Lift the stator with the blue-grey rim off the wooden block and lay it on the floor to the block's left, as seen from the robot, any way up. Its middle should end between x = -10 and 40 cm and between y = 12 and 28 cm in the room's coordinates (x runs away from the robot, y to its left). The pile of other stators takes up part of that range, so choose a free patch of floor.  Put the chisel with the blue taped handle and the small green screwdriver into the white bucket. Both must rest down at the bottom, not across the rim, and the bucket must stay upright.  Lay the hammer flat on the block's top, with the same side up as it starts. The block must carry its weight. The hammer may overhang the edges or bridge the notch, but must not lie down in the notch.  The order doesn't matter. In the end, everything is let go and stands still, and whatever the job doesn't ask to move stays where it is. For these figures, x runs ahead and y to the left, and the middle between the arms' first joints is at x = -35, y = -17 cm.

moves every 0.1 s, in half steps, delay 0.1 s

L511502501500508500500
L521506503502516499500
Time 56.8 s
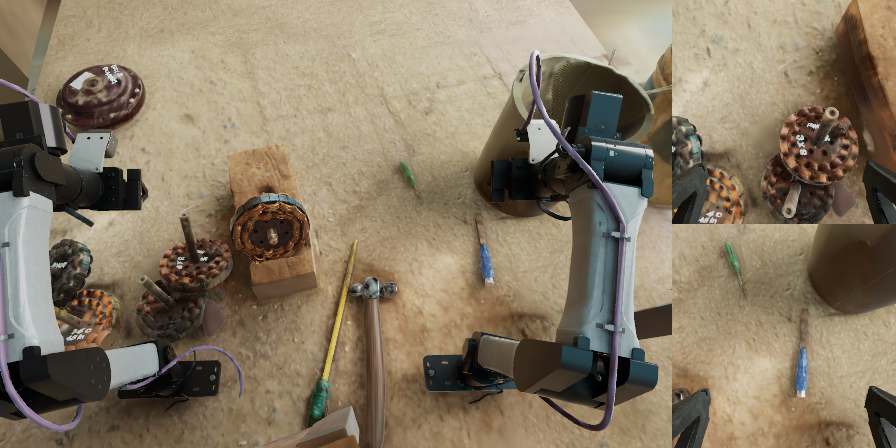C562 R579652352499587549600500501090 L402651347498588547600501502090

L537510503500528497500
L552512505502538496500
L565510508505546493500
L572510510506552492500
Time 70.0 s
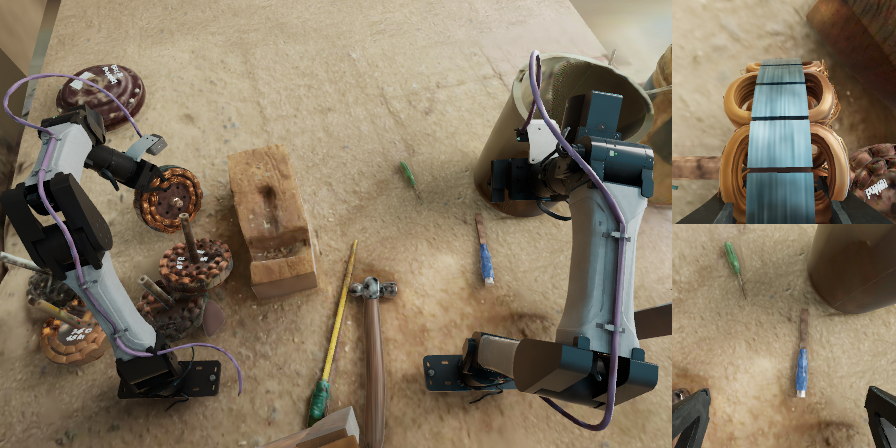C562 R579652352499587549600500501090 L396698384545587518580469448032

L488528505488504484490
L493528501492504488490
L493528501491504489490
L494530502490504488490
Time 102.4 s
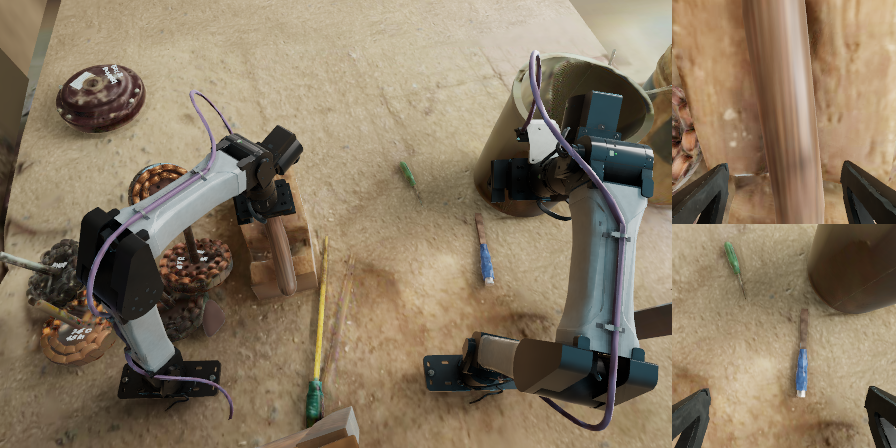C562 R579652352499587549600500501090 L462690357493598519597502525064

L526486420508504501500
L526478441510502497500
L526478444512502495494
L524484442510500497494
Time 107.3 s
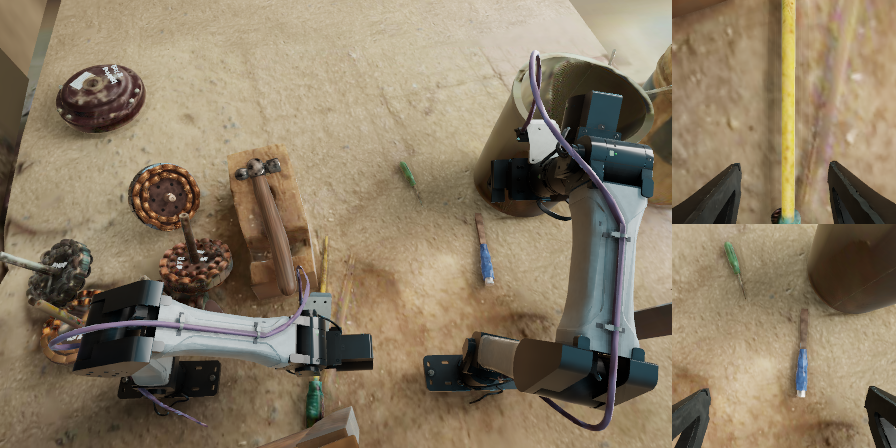C562 R579652352499587549600500501090 L489710295500594534600501498050

hold
hold
hold
hold
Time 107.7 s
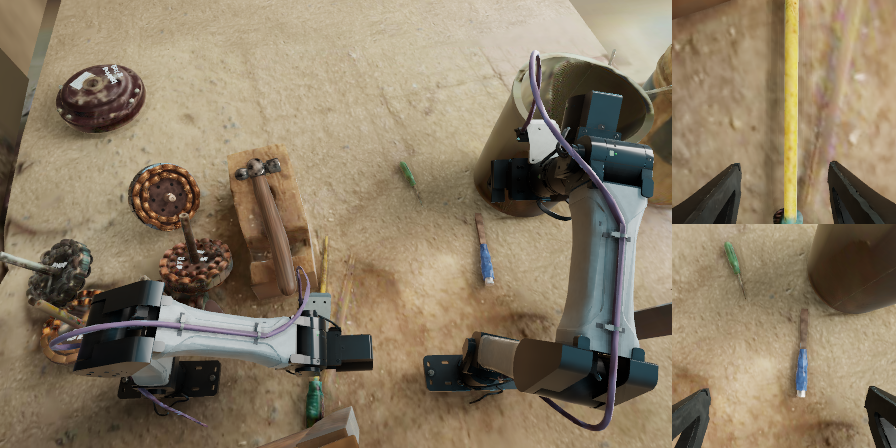C562 R579652352499587549600500501090 L489710295499594534600502498050

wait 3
L503516503
L501534507
L500562513
L499584517
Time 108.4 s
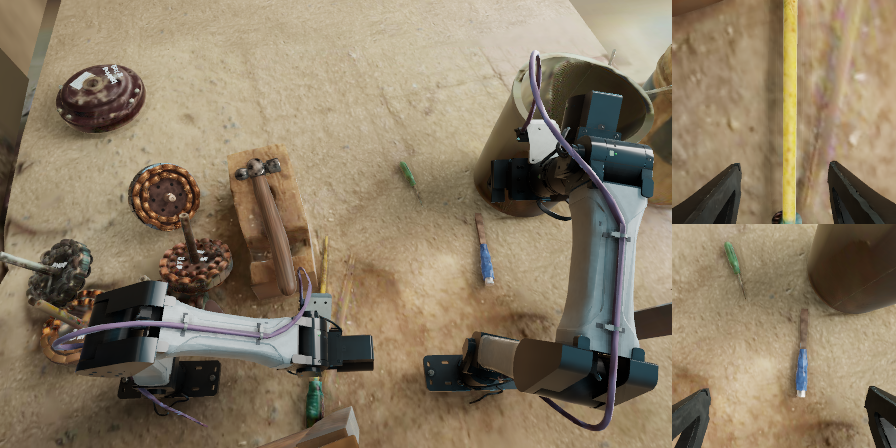C562 R579652352499587549600500501090 L489713295498594534600502498050

L500580516500502497494
L506566513500504494494
L513546510501504492491
L514536507501502492494
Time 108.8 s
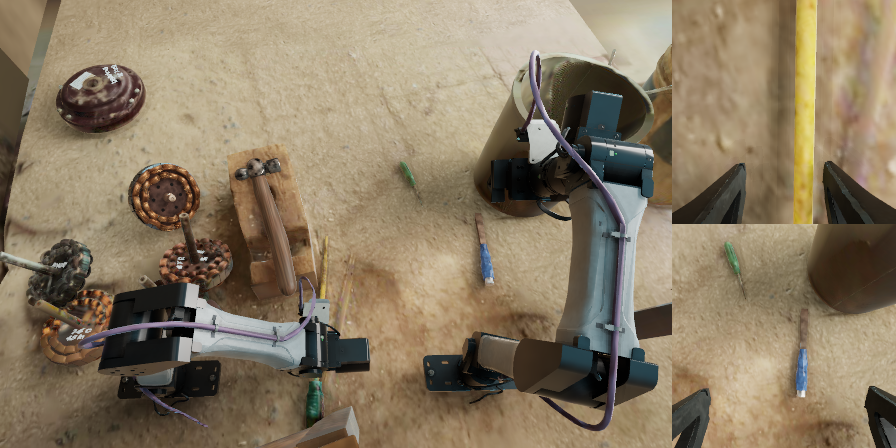C562 R579652352499587549600500501090 L488724297497594534600504498042

L508530506500502494489
L502526506500502497491
L500518506500502497472
L498514507502502499476
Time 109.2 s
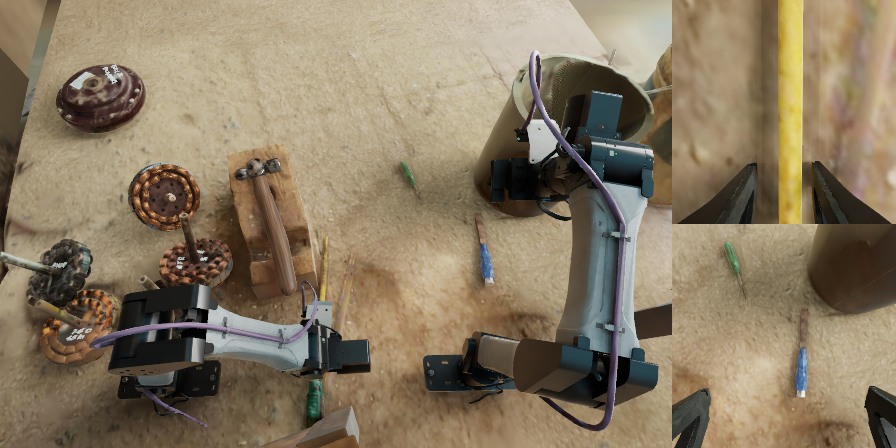C562 R579652352499587549600500501090 L489727297500594534600501497018

L492512507500502500488
L491512505
L491512505
L491512505
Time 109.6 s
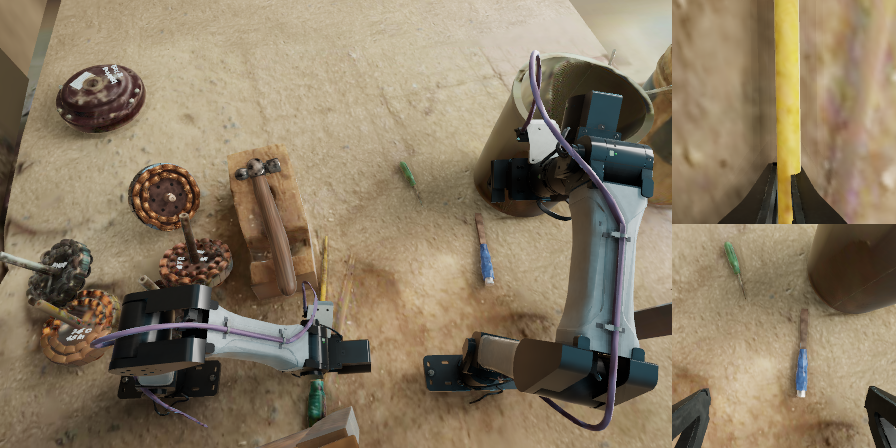C562 R579652352499587549600500501090 L490727297500594534600501497007

L500512506500506500500
L510510505498512501500
L515510503500518503500
L520510502500518503500
L524508500498518501500
L521508500498516501500
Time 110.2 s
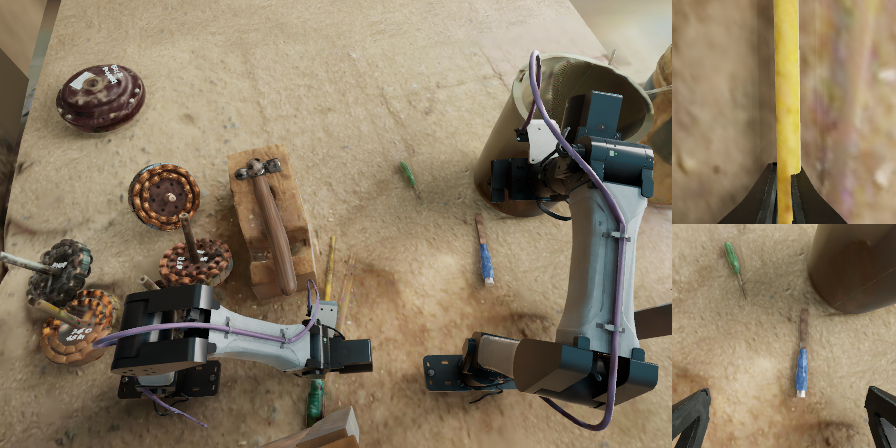C562 R579652352499587549600500501090 L492727297501594535599502490007

L520508499497516500500
L521508497497516500500
L524508498497516500500
L521508497496512498500
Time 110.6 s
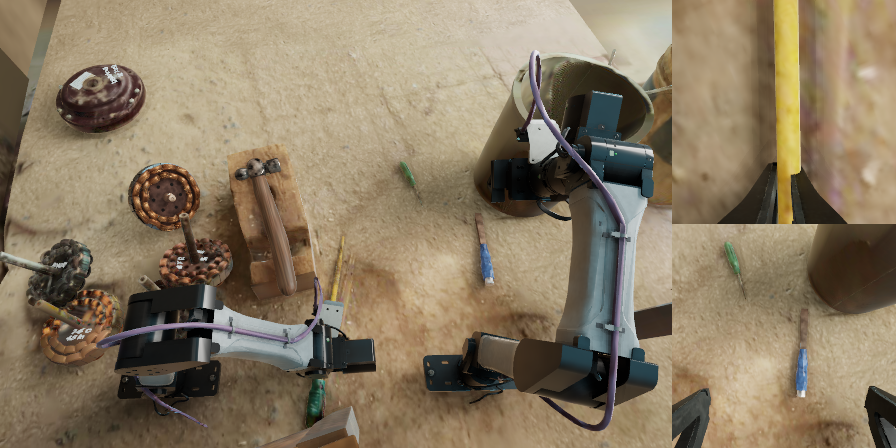C562 R579652352499587549600500501090 L494727298503594535599503484007

L516508497496508498500
L513508497496506498500
L510508497496504498500
L510508497
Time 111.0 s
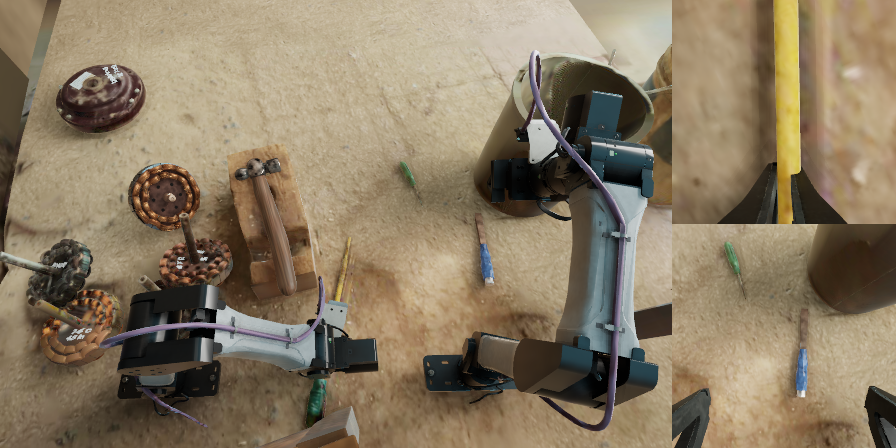C562 R579652352499587549600500501090 L495727298504593535598503481007

L510508497
L510508497
L510508497
L507508496
L510506494496504498500
L512506492496506498500
L513504491496508498500
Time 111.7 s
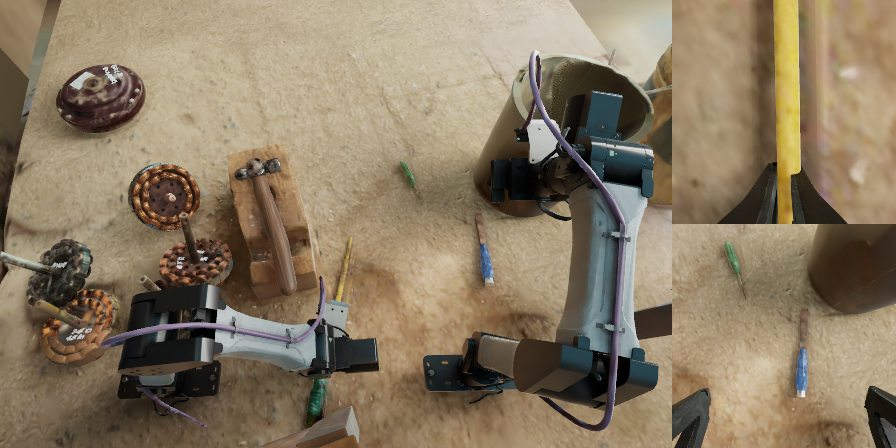C562 R579652352499587549600500501090 L495727298504593535598504480007

L515502490496508498500
L512502490496506498539
L511502491496504498539
L508504491495504497523
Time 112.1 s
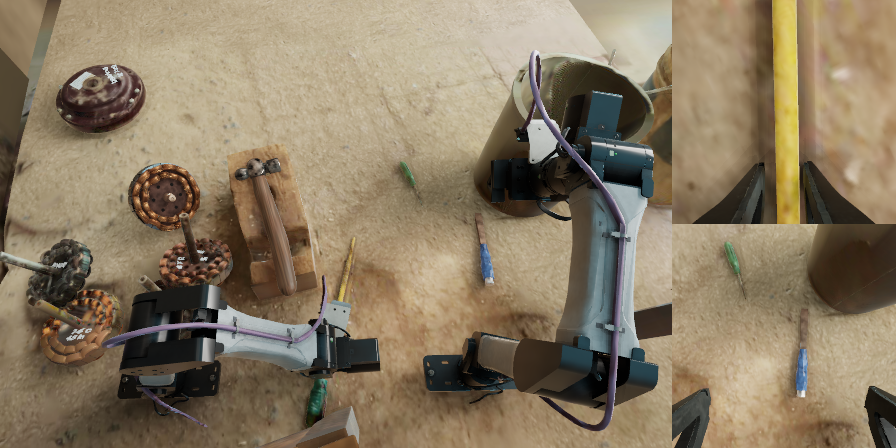C562 R579652352499587549600500501090 L496727298504593535598503479045

L506504492496504498500
L506504492
L503504492
L503504492
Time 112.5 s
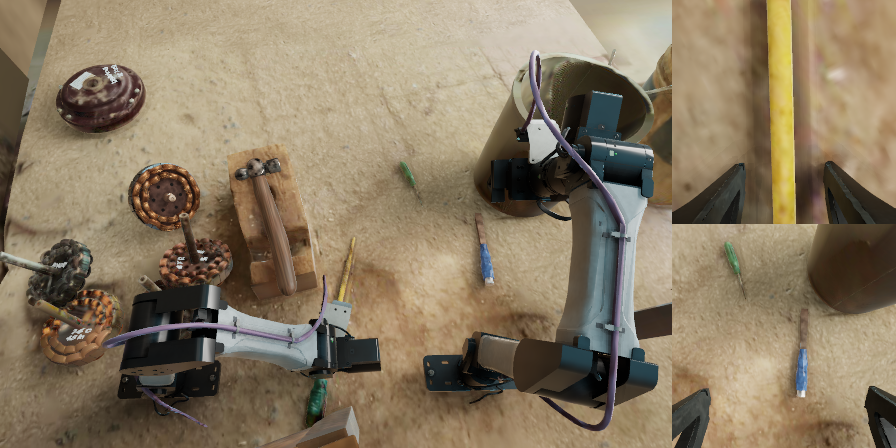C562 R579652352499587549600500501090 L496727298505593535597503478045

L503504492
L503504492
L503504492
L503504492
L503504492
L503504492
L503504492
R495516510503498500500 L503486492
R487532519506496500500 L503468492
R479554534510492502491 L502440493
R472562545515490503491 L502412496
R471556552520490502494 L502396499
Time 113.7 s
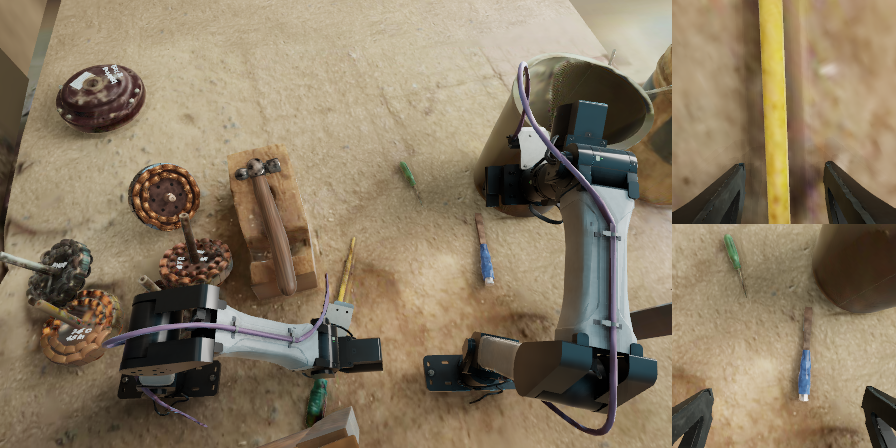C562 R577661354497588548600501504082 L497724297505594533597503477045

R469552559524490503492 L494386502
R470548563527490503493 L483388504
R469550566528490505500 L473392505
R476528552522492505500 L473418505
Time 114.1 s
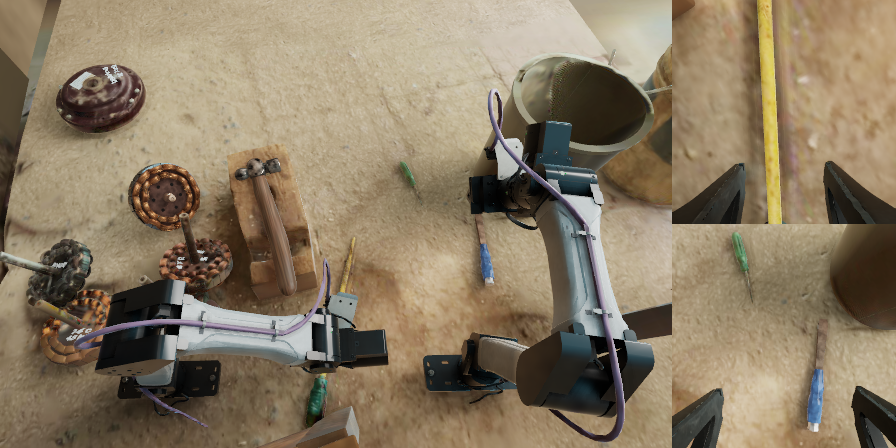C562 R573674360494585552600501510075 L499709297507594533597501476045

R473528555524492503493 L468418509501496502506
R471536559522490505493 L461416515503492503506
R467560560521488506495 L457400521506490500500
R475546548515492505500 L466414519506492498500
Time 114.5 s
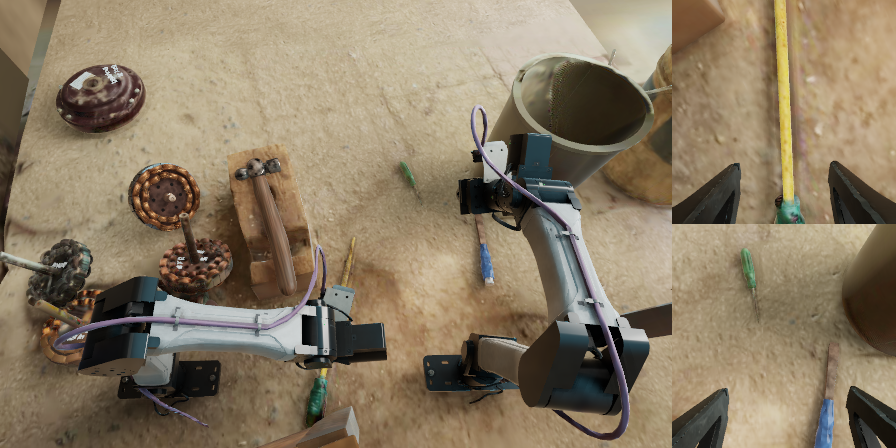C562 R570682366491581558599501514068 L496700297506594533597502477050

R473542552518492506493 L457416524509488498512
R470538557522490505493 L445418531510482499512
R464558560522488505500 L439408539513478500507
R471546546517490504500 L451420535513480497500
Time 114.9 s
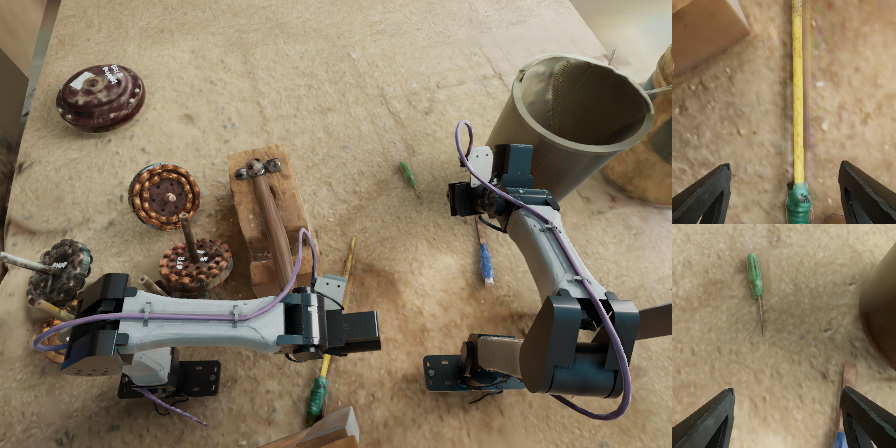C562 R566691372487578561598501519061 L492690300504594534598503481062

R472540550518490506493 L445422534516482497512
R470536557524490506493 L438426538514480498512
R464554560524488506500 L428416546517478498507
R468544543517490504500 L443426538515482495500
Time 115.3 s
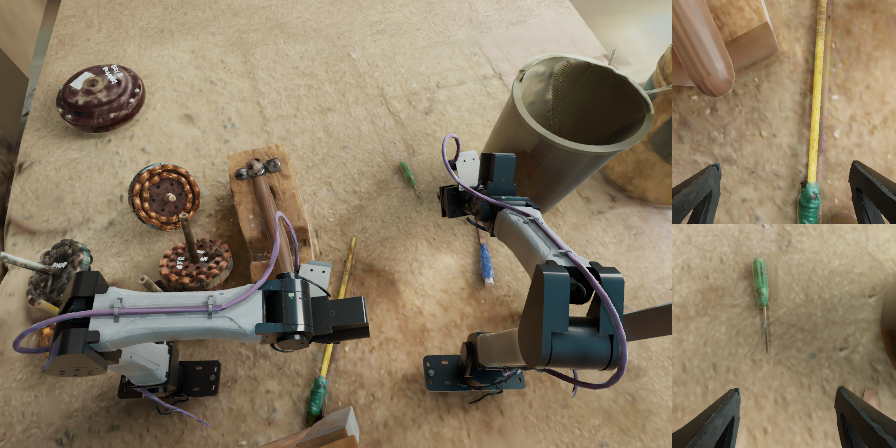C562 R563701378484574565597502523055 L485682304502592538599503489074

R471534543520490504493 L443428535516482497511
R472522548522490505493 L445436531513484500510
R472530545520490504500 L444438533513484500506
R475536535514490504500 L447438530513484497500
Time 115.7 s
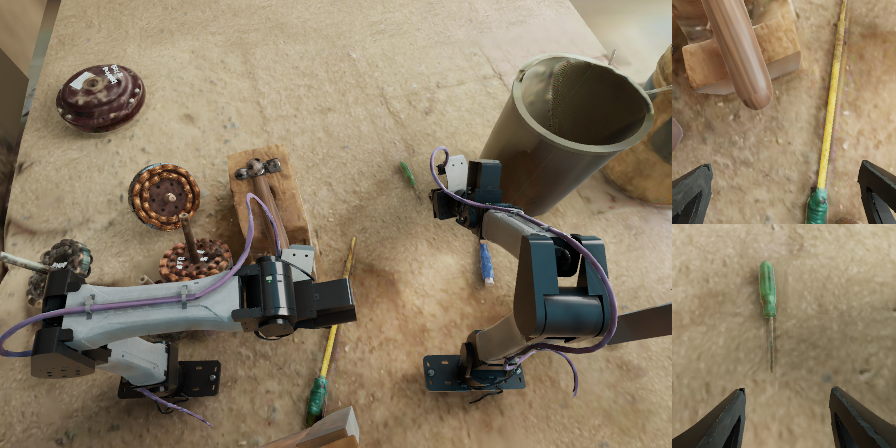C562 R560708383480571568596501526048 L480675307499591541600503494084

R475524529514492504500 L451444526513486497500
R480510523514492504500 L462454520511488498500
R482508518513492502500 L464458520510490497505
R483512514510494502500 L466460519510490497505
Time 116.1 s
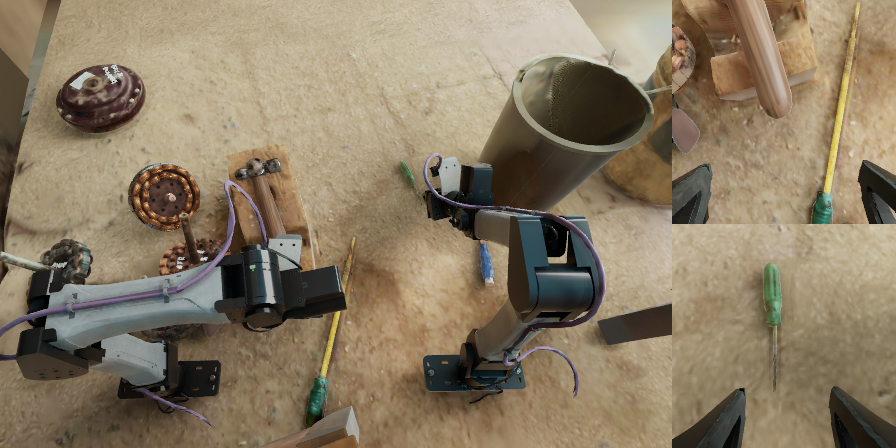C562 R558711386478567571596501528048 L477672309498590543600504498087

R484516512507494502500 L467460520510490497500
R482520510504494502500 L469458519512492495500
R484520509504494502500 L469458516512492495500
R484518509504494502500 L467460517512492495500
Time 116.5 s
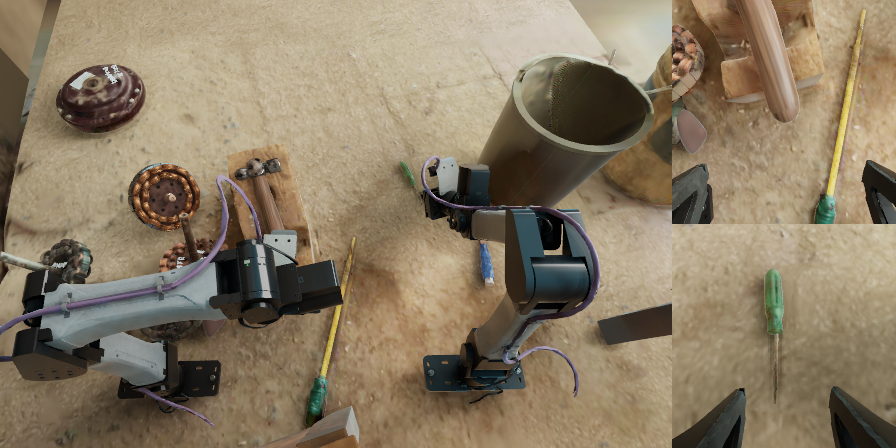C562 R557713388477566572596501529048 L475670310497590544600504500089

R485514507504494502500 L469462516509492495500
R487508506504494502500 L473466515509492495500
R487504503504494502500 L476468512509492495500
R489504502504494502500 L479472510509494495500
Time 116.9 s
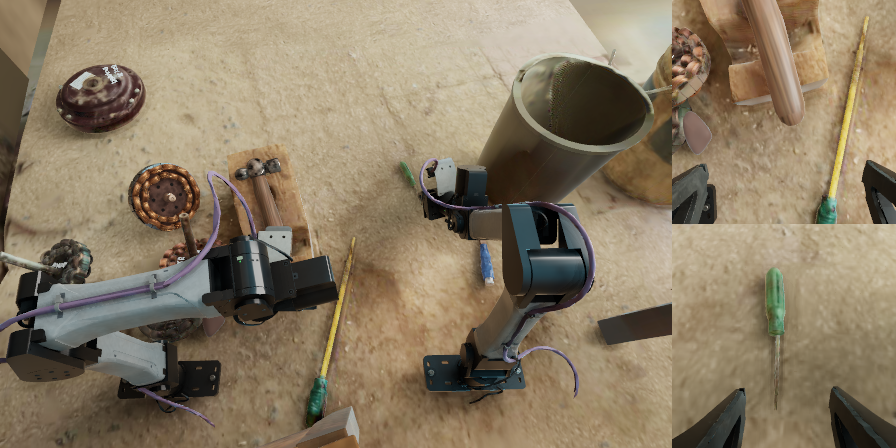C562 R557715389477565572595501530048 L474668311496590544600504501089

R490504501 L481472511509494495500
R489508499 L481472511509494495500
R490508498 L481472511509494495500
R492510497 L482472510509494495500
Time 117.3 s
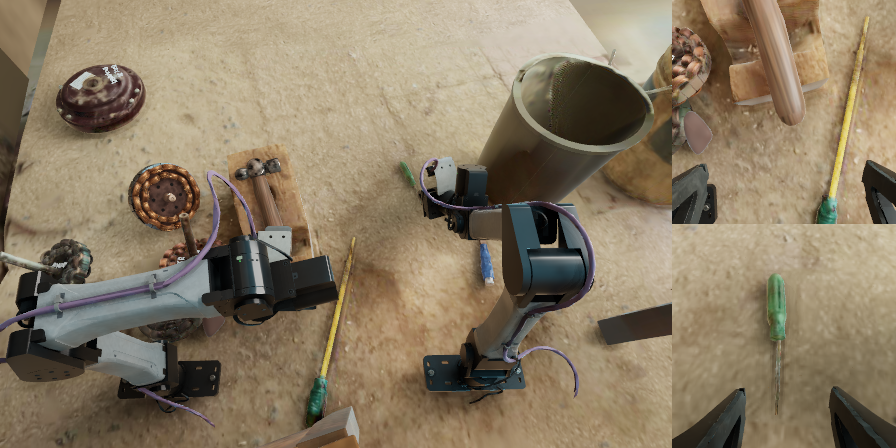C562 R557714390476564573595501530048 L474668311496590544600504501089

R492510497 L481472511509494495500
R492510497 L482472510509494495500
R492510497 L482472510509494495500
R492510497 L481472511509494495500
R492510497 L481474511509494495500
R493506498 L481474511509494495500
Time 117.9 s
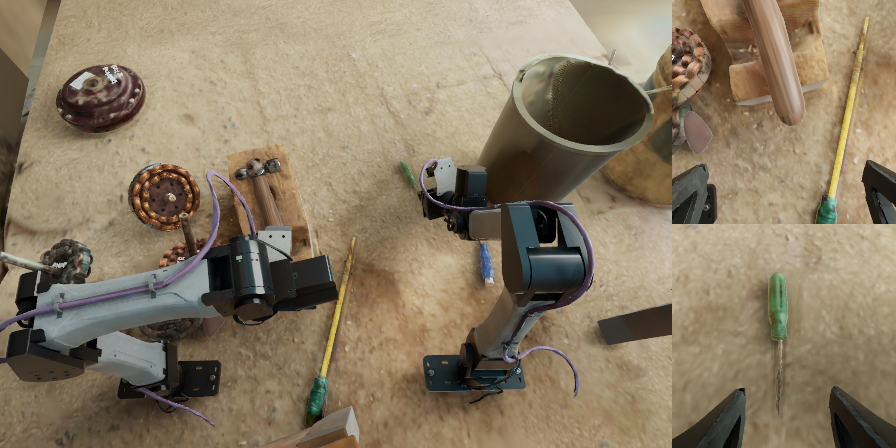C562 R556715389475564573595501531048 L474668311496590544600503501089

R494500500 L481474511509494495500
L481474511509494495500
L481474511509494495500
L482476507507496496500
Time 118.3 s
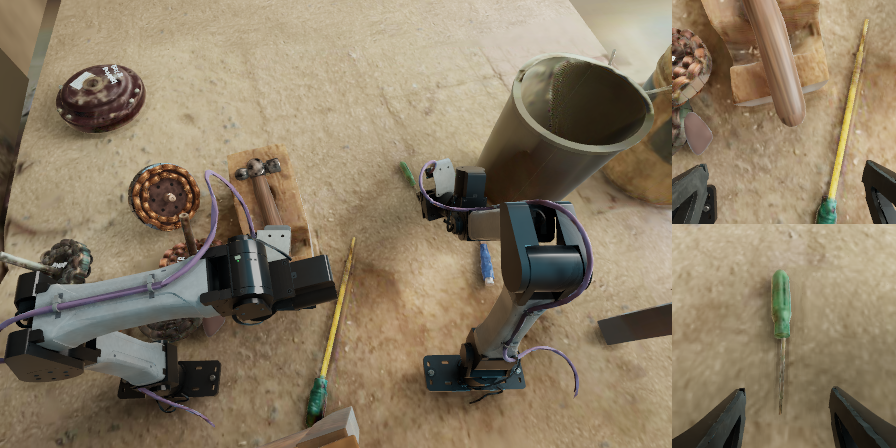C562 R556715389475564572595501532048 L473667312497589546600502502089

L488484505506496498500
L494492502
hold
hold
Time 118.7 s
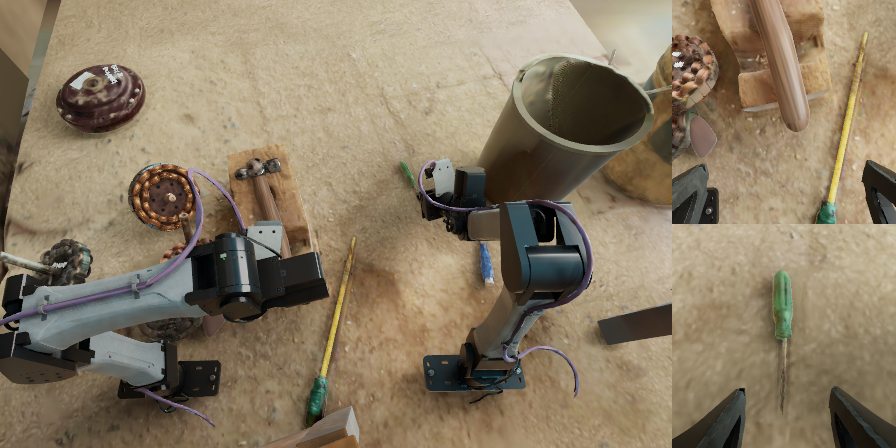C562 R555715389475564572595501532048 L471665312497588548600501503089

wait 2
R494520511500504500500
R490538522500506500500
R486558530500508500500
R493562538500512500500
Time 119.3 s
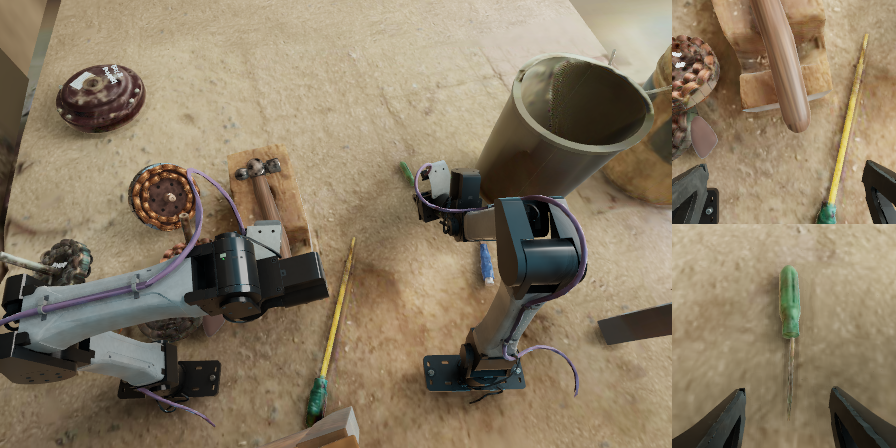C562 R553722389474566570594502534048 L471665312497588548600501504089

R501536544506512500500
R505514549511512501500
R507510536507510502490
R507514523503508500490
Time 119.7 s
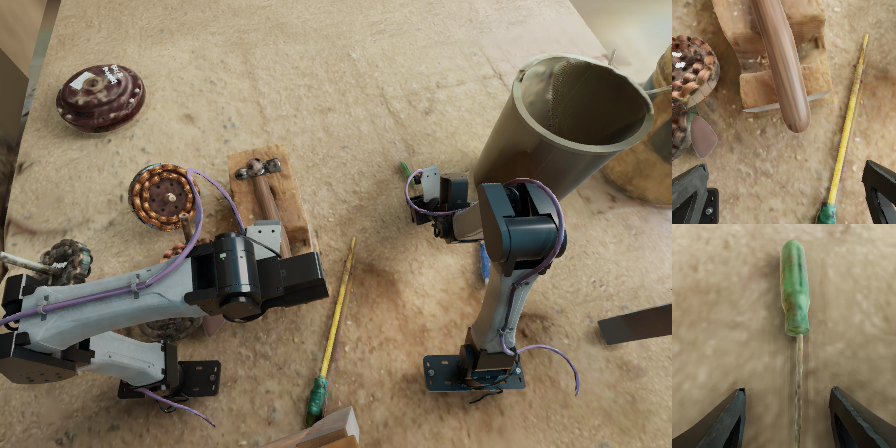C562 R551727394475564573595501532044 L471665312497588548600501504089

R506518516498508501486
R506524510497508500491
R508524506494508500465
R510524502493508498469
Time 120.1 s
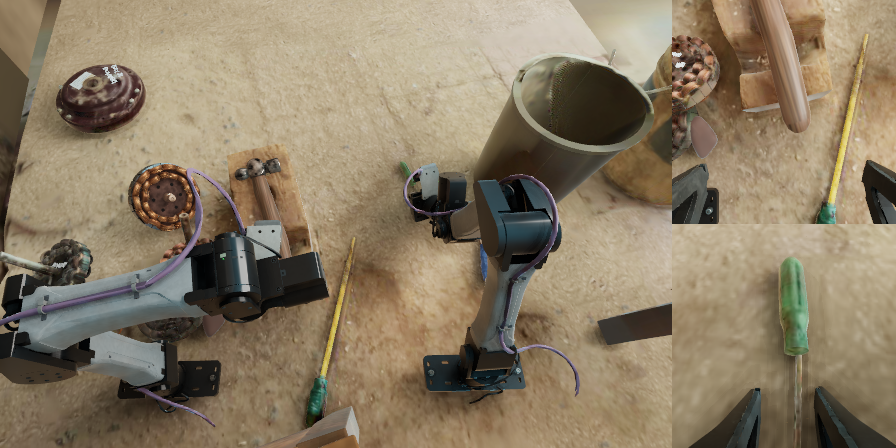C562 R550727397474561575595500532013 L471664312497588548600501504089

R513524497490508498487
R515524495490508498500
R513524494490508498500
R515524495490508498500
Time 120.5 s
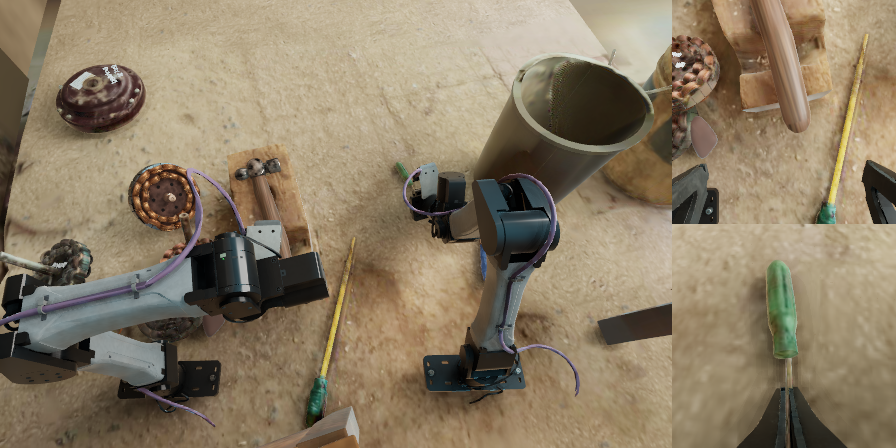C562 R550727397474560575595501532002 L471664312497588548600501504089

R515502490490508498499
R515480487490508498499
R519442479490508498499
R519404473490508498499
R520392477496506498499
R518402482497506500499
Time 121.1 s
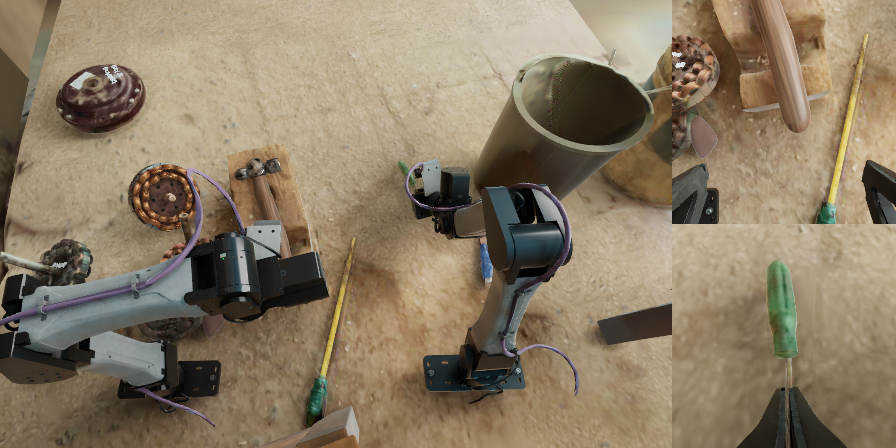C562 R551716394475562574595500531002 L471664312497588548600501504089

R517450486494506500499
R515482493492506499499
R514492501494506500499
R514484507
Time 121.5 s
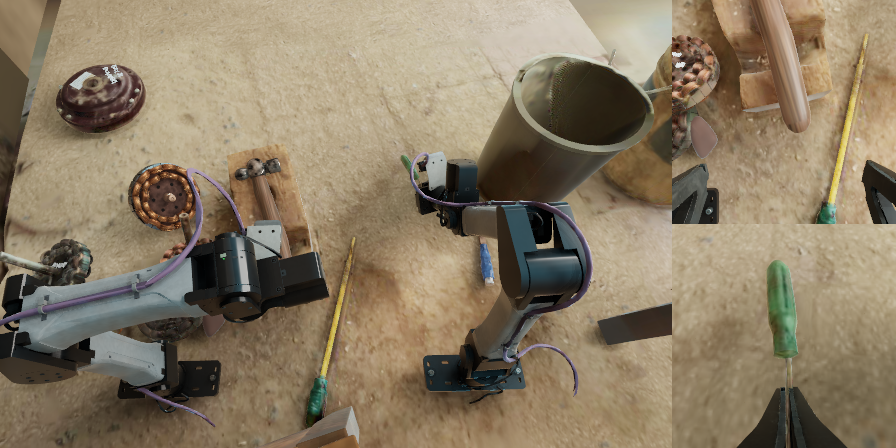C562 R551712391475565572595501531002 L471665312497588548600501504089

R513478512503506500499
R513476515504506499499
R513474515506506500499
R513474515506506500499
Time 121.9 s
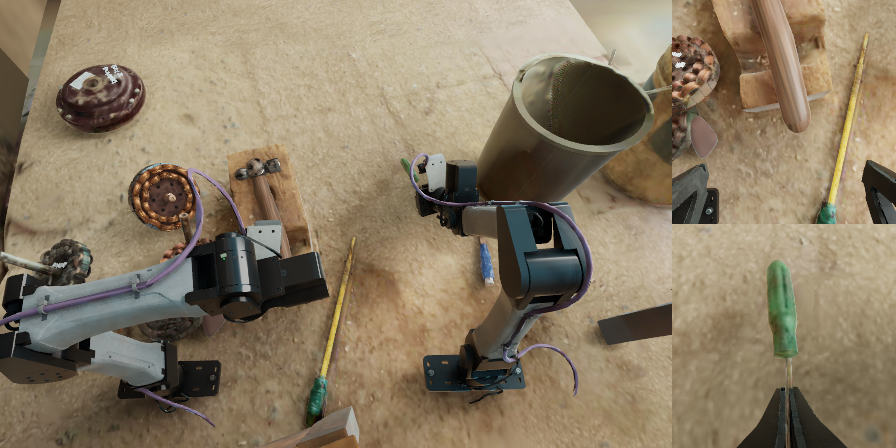C562 R551713390475566571595502531002 L471665312497588548600501504089

R513474515506506500499
R513474515506506500499
R513474515506506500499
R513474515506506500499
R513474515506506500499
R512476514506504500499
R508482509
R504490505
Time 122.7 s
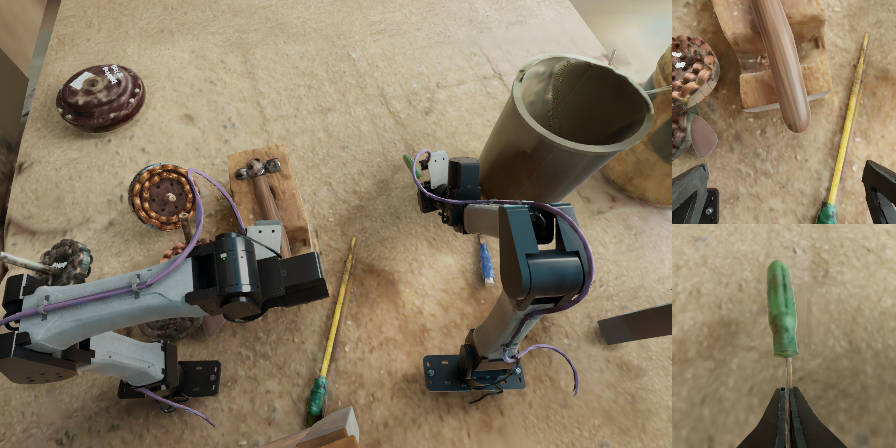C562 R553711392476565572595501530002 L471665312497588548600501504089

R503492503
R501492504
R501492504
R501492504
R501490504
R501490504
R503492503
R501492502
R501492502
R507472502502504499499
R513452502502508499499
R524408506504514499499
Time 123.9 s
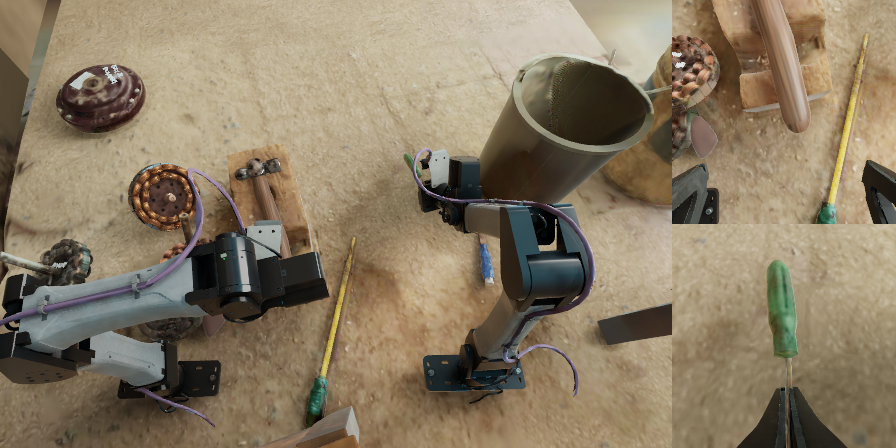C562 R553708392477565572596501529002 L471665312497588548600501504089

R533376508504518499499
R544362505502522499499
R547364499497524500499
R550380491492524499499
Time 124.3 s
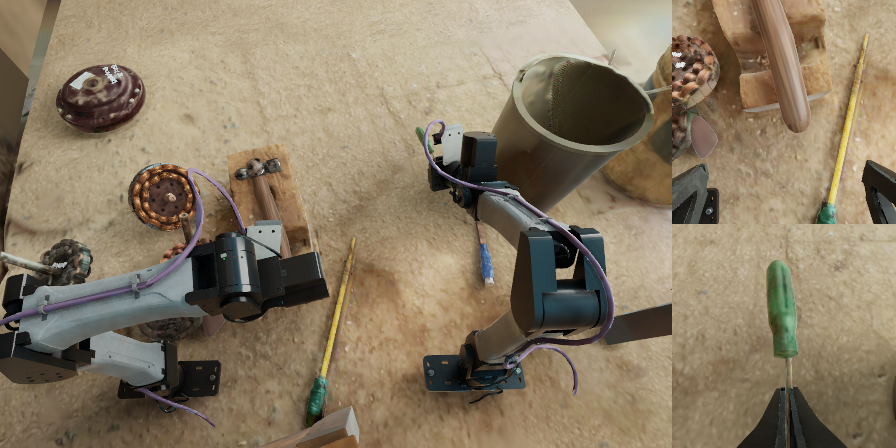C562 R558683396483558580598498522002 L471665312497588548600501504089

R552394487486524499498
R559398486484526500499
R563396488484526500498
R576400490484526500499
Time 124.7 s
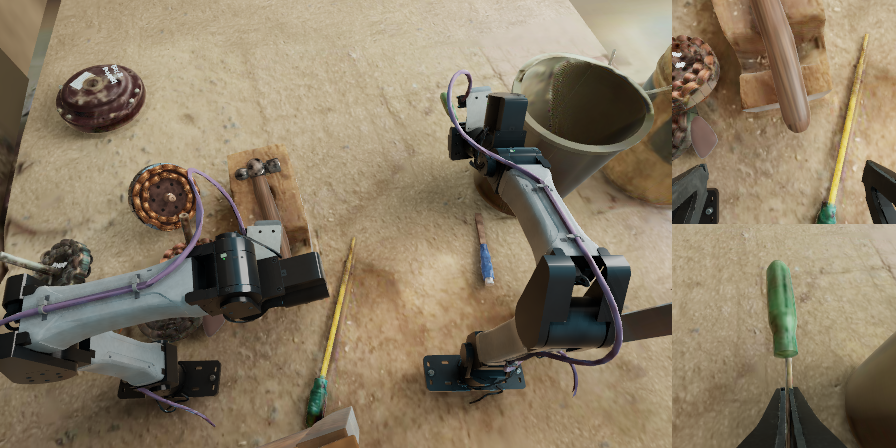C562 R566660397492558581599498511002 L471665312497588548600501504089

R584406494483526502499
R600436503477526504499
R613468511470526505499
R607512511466522506499
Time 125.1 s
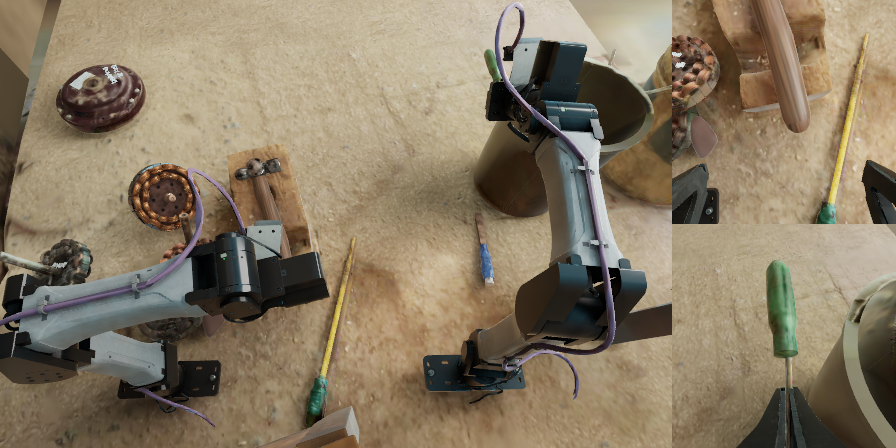C562 R582637399504556583600498496002 L471665312497588548600501504089

R596538510467518507499
R580548508467512507499
R551544507474506507499
R552546511477502507499
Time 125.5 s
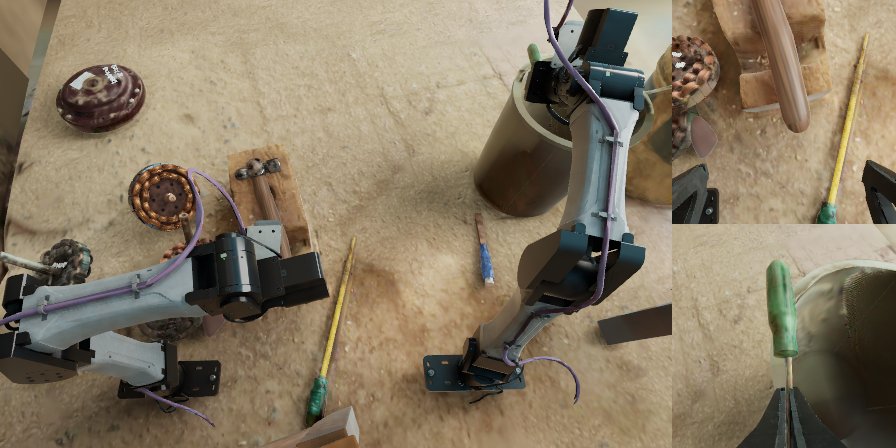C562 R599637402513565575599499484002 L471665312497588548600501504089

R554554511477502507499
R543548513481500506499
R547562515478502505499
R544572512475500505499
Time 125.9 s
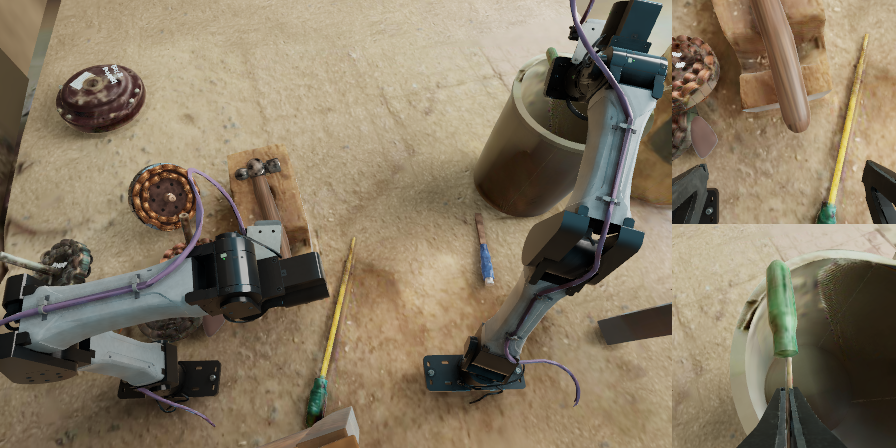C562 R607640403514570570598500481002 L471665312497588548600501504089

R553576515475500505499
R560588514474502504499
R552600511473502505499
R544602512473500505499
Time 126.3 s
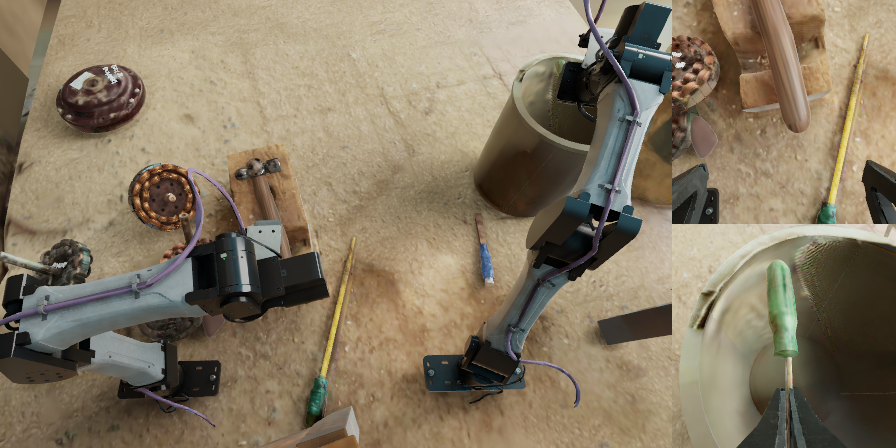C562 R617649405515576563597499477002 L471665312497588548600501504089

R540604510471500503499
R540604510473500502498
R535610504470500502498
R530612501467500502498
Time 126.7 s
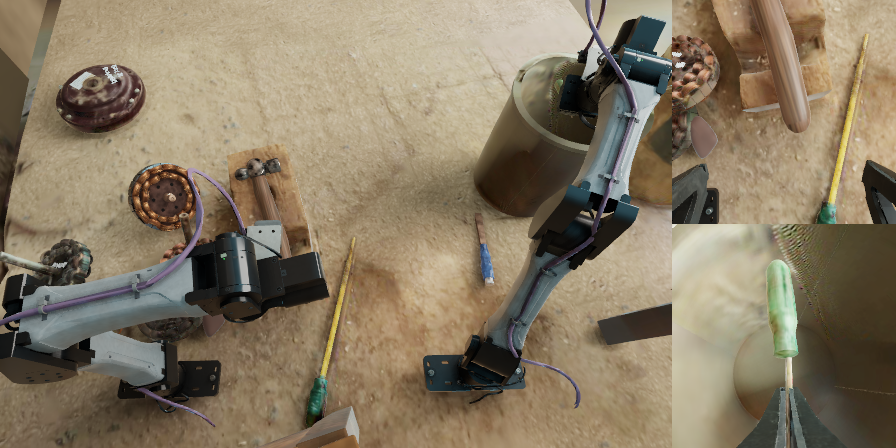C562 R622661406514582555597499476002 L471665312497588548600501504089

R526612499467500502498
R523614496466500500498
R518620487464500502499
R514620485465500499498
